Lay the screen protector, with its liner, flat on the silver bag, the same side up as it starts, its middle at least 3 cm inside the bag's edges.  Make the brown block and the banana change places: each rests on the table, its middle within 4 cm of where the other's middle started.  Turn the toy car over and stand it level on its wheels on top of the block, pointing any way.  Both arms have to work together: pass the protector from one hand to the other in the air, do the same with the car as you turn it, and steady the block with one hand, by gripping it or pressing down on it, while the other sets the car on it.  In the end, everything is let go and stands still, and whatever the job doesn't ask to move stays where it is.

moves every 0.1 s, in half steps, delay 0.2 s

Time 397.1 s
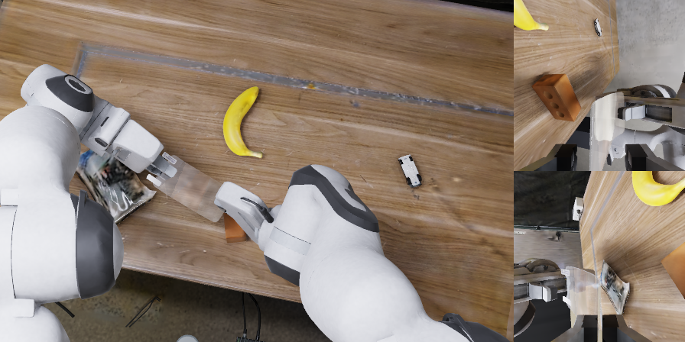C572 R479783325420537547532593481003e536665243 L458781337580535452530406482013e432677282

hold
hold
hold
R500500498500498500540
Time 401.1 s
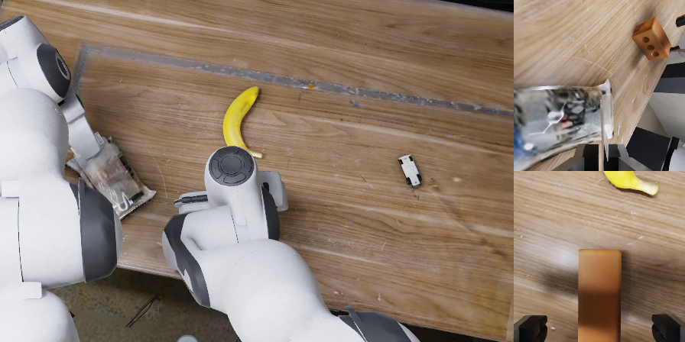C572 R486804325499600499599501512078e515674244 L418795351534579450546439435003e430681286

R492500511 L500494498
R491498510 L502496498
R493498509 L502496498
R493498507 L502496498
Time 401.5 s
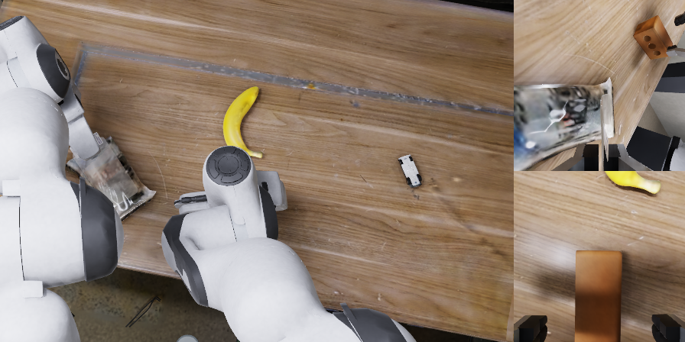C572 R485805325500600499599501512078e514675245 L417795351534579450546439435003e431682286

R497500505 L502496498
L502496498
L502496498
L502496498
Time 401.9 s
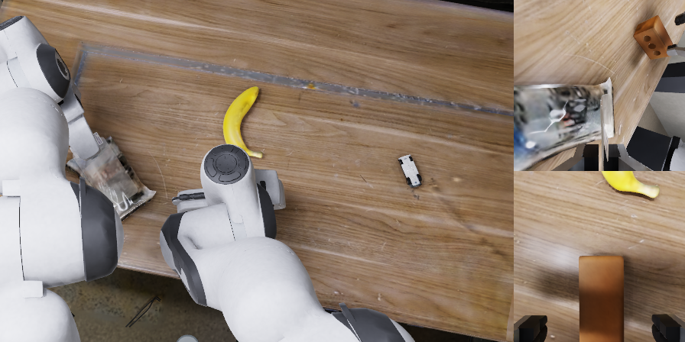C572 R485804326499600500599501510078e514675245 L417795351534579450546439435003e431682286

L502496498
L502496498
L502496498
L502496498
L502496498
L502496498
L503498495
L503500495
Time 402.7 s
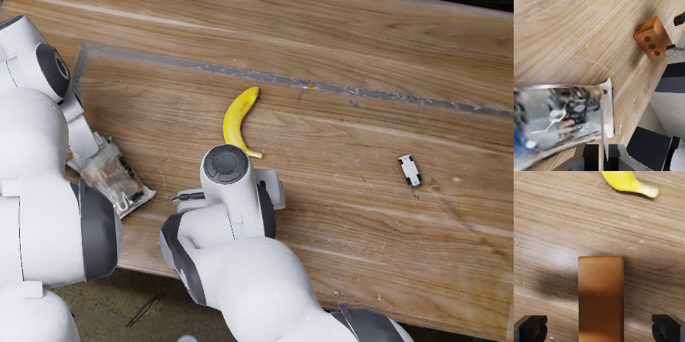C572 R485805326500600500599500510078e514676245 L417794351534579450546439435003e430681286

L503500495
L503500495
L501500496
hold
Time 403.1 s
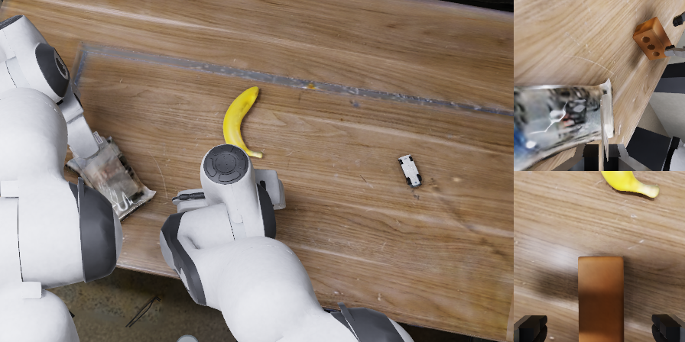C572 R485805326500600500599500510078e514676245 L417794351535579450546439435003e430681286

hold
hold
hold
hold
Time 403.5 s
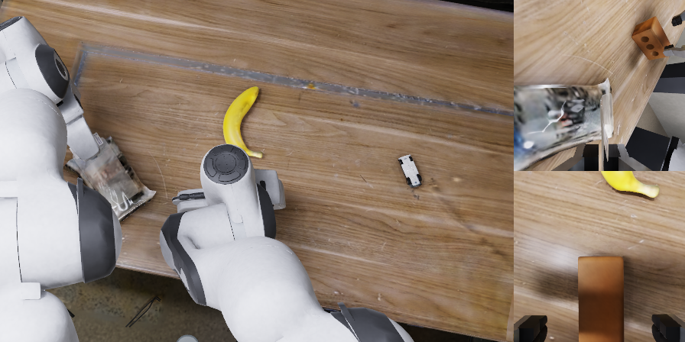C572 R485805326500600500599500510078e514676245 L417794351535579450546439435003e430681286

R500508500 L497514507
R500516502 L492528513
R502528502 L487550520498502500497
R502542502 L481572530
R501546504 L479582534
R497546507 L480586538
R495540509 L484580539
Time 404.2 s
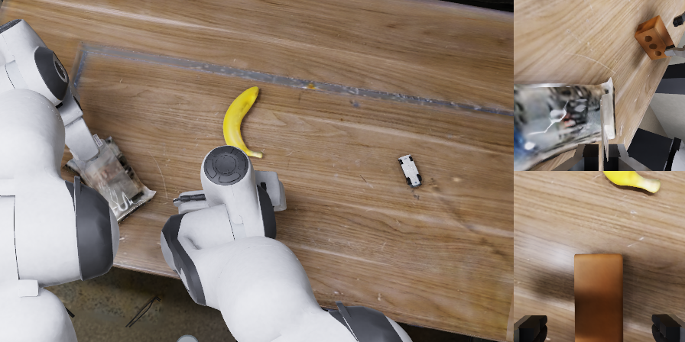C572 R486808325501600499599499510078e513677246 L416798351536579450546439436003e429683287

R496534511 L488570536
R496524511 L491558534
R495518509 L493550532
R495512509 L495542529
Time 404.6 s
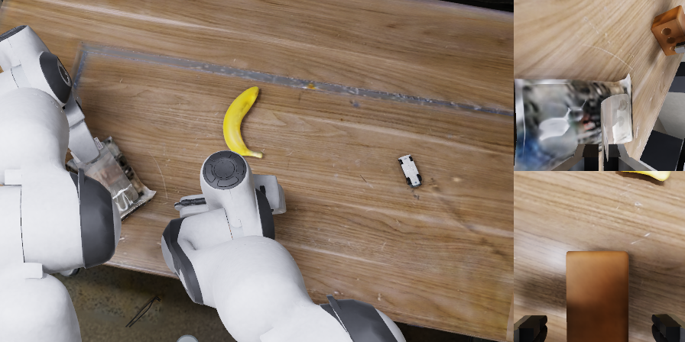C572 R486812325502600499599498511078e511679247 L414806353534579449546438436003e428689291

R493510507 L496536527
R493510507 L496530527
R495510507 L496528525
R497510507 L498526525
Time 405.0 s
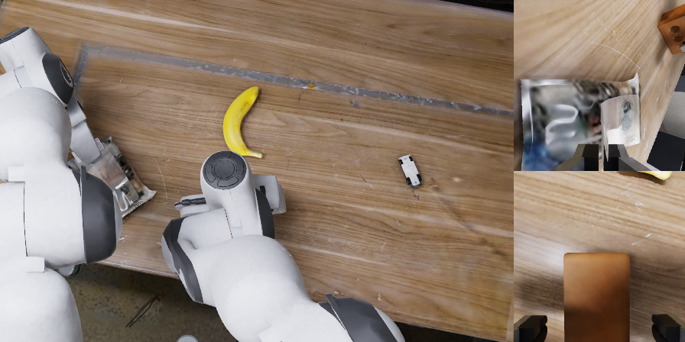C572 R485812326502600499599498511078e511680248 L414808353534579449546438436003e428691293

R499508504 L498526523
R499504504 L498526523
L497526521
R498498500500498500460 L499520516502500498515
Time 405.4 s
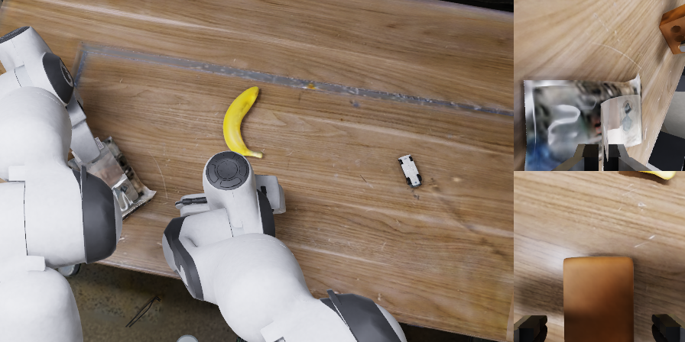C572 R485814326500600500600500510078e511680249 L414809354534579449546439436003e428692294

R498498498500498500460 L498512512502500498515
R500498498500498500460 L499502506500500500514
R500498498500500498460 L498492502
R502498498500500498463 L500488498
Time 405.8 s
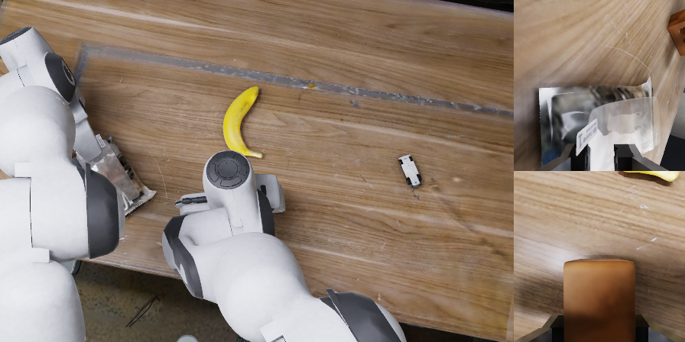C572 R485814327500600500599500511038e511681249 L414813357535579449545439435019e428695296

R502498498500500498463 L499488496
R502498498500500498463 L501490494
R510482500500496498490 L493488505
R519464505500492498490 L487486518
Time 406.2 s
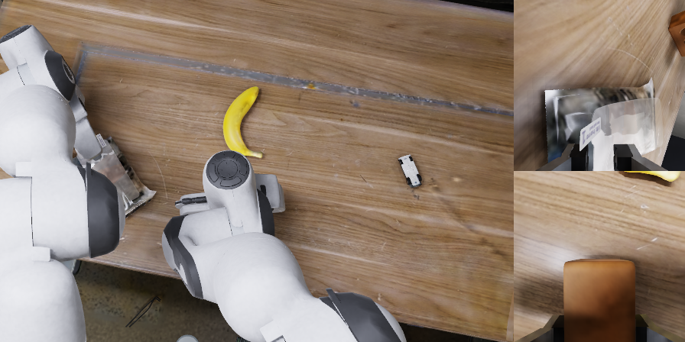C572 R485814327500600500599500511038e511681249 L413813357535579449545439435018e427696296

R541446514500478498490 L496464535500498502500
R560430520500468498490 L506446550502496502500
R579428523498460498490 L534442549506490509500
R593430523496456501490 L558444545509482515500
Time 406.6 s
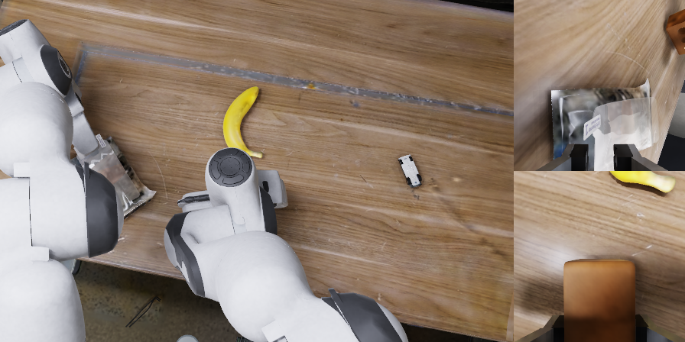C572 R488811330500600501598500518038e513679249 L413808360535579450544439435018e427695296

R601440522496454499490 L582454533511476520500
R600450518496454499490 L597462524514474524500
R596460515496454499490 L604472515516472526500
R591466511496454499490 L606478505516470526500
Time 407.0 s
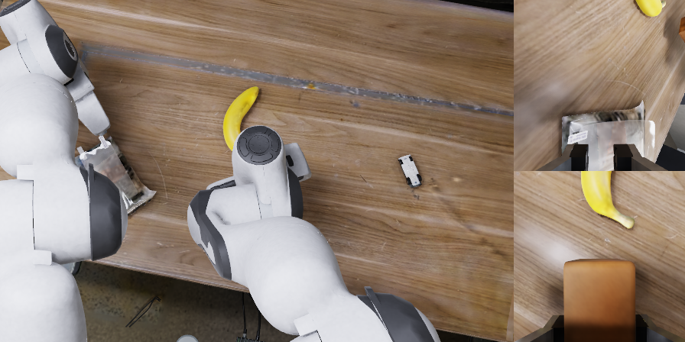C572 R501804337500600501592500539038e520676251 L421801369533584457554445436018e431693294

R591470513496452499490 L603482497516468526540
R590470516498452498490 L598484494516468524540
R590472520498452498490 L596488492518468523540
R589472522498454498490 L594490493518468523525
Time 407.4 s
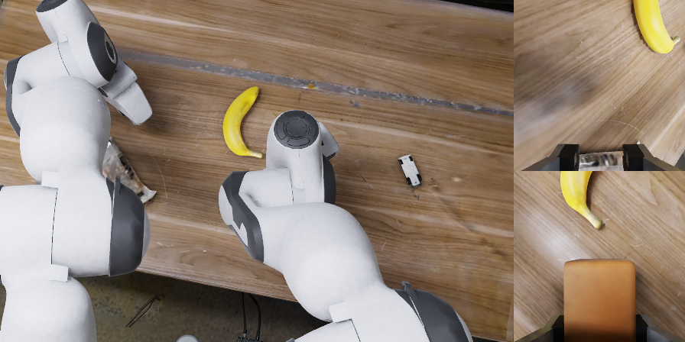C572 R515802341500600501580500560038e527675253 L437799373527591468569458441053e439688290

R589474524496454499490 L594492493518468523513
R589476526496454499490 L594494493518470523500
R590480528496452499490 L592498493518470523500
R588484530496452499490 L590500493518470525500
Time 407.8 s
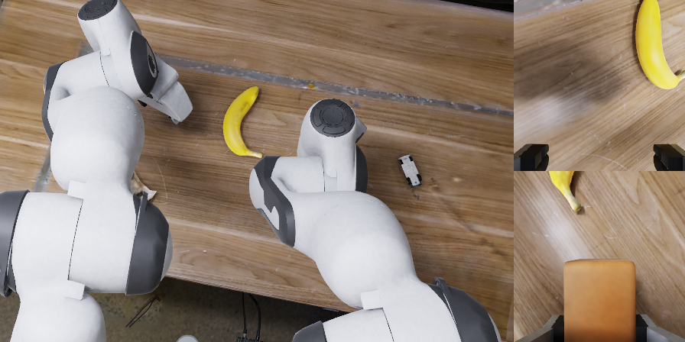C572 R529800346500600501564499577038e534675255 L452799376521596479581471448076e447685286

R586492532498454498490 L586504494518470525500
R585500535498454498490 L585508496519472527500
R565506528497464496490 L577516497517474528500
R546510519495474497490 L566522497515478528500
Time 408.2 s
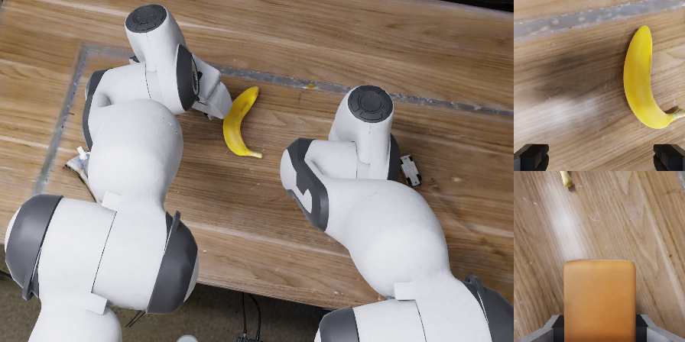C572 R544798351499600502543499590038e541676258 L469799378513599491591484461076e456685282

R524510512495484497490 L549528500514482524500
R509506507495490497490 L535534502511488520500
R503502504495494497490 L523534506509492517500
R504500501495494497490 L517532507507494515500
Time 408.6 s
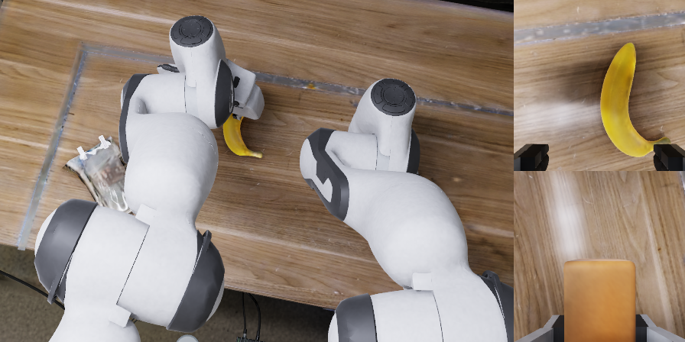C572 R548799353499600501536499593038e544677259 L478801377507600496595492469076e462686280

R506498501495496497490 L514528510506496513500
R508498501497496496490 L514524512508496511500
R506498501 L514522512508498511500
R504500499 L512518510506498511500
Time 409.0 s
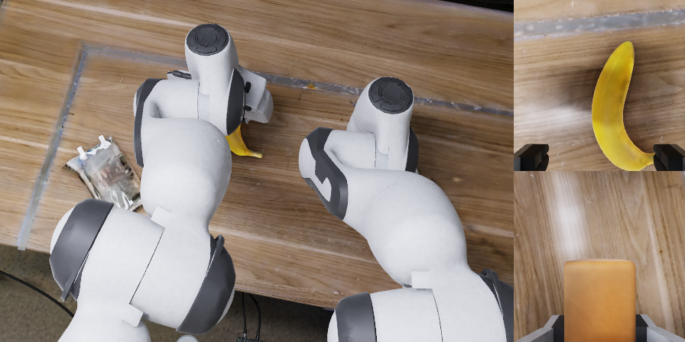C572 R547799354499600500534500594038e544677260 L480805377504600497596495471076e464689280

L511518508506500509500
L511520508506500509500
L510522509506500509500
L508518509506500509500
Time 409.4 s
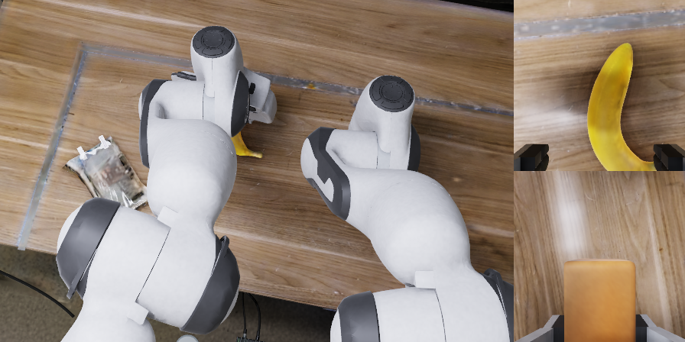C572 R548799353500600500533500594038e544677260 L482807377504600497596496472076e466690281

L507516507506500509500
L507512507505500507500
L505510507505500507500
L505508507505500507500
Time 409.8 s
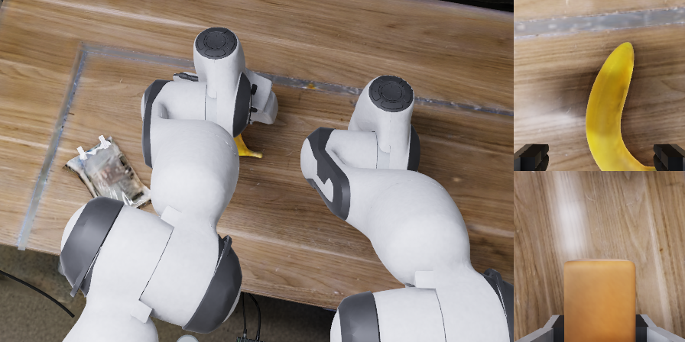C572 R548799353500600500534500594038e544677260 L482808378503600497596496472076e466691281

L505508505505500507500
L505508503505500507500
L504506501
L502504502
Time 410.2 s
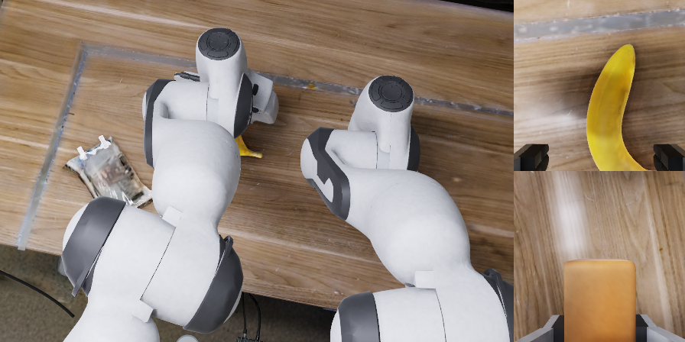C572 R548799353500600500534500594038e544677260 L482808378501600499596499472076e467692281

hold
hold
L496498501
L496498501
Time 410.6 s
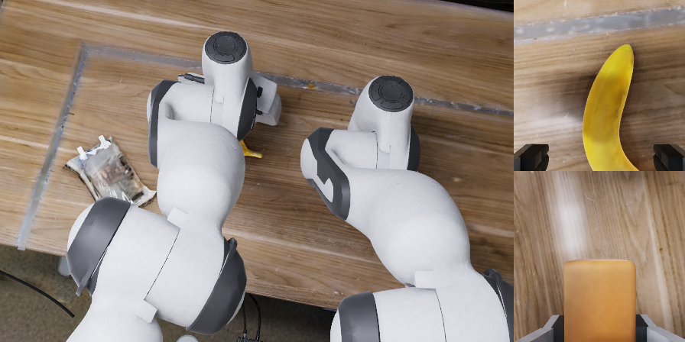C572 R548799353500600500534500594038e544677260 L483809378499600500596501472076e467692281

L496498501
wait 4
L502508500
L504518501
L506532501498498498500
L507546503
L509550505
